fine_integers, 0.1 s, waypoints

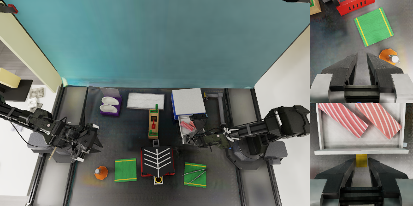R 52 -200 57, 33 5 -94, 13 -99 -1, 18. L -59 251 213, -15 -55 -82, -97 26 0, 14. Camera -232 8 1034, 44 1 -90, 4 -100 1
5158,-20028,5702,-30579,-1907,-5278,1842,-5901,25118,21326,15878,-20749,4993,1389

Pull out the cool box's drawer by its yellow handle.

4758,-19984,6783,-30572,-2145,-5295,3398,-5954,25145,21308,15940,-20688,5031,1522
